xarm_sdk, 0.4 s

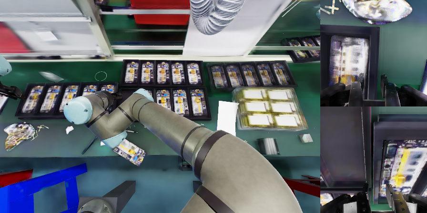R 541 278 73, 58 1 -82, -2 100 0, 32. L 530 756 72, 1 0 -100, -2 100 0, 32. Camera 235 43 699, 36 -1 -93, 0 -100 0
right.set_servo_cartesian([541.0, 277.8, 73.3, -179.9, 35.1, -178.9])
right.set_gripper_position(311)
left.set_servo_cartesian([529.9, 755.8, 72.0, -180.0, 0.5, -179.0])
left.set_gripper_position(309)

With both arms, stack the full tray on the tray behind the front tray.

right.set_servo_cartesian([540.0, 277.1, 58.4, -179.9, 35.1, -178.9])
right.set_gripper_position(283)
left.set_servo_cartesian([529.6, 755.3, 57.1, -179.9, 0.3, -179.0])
left.set_gripper_position(282)
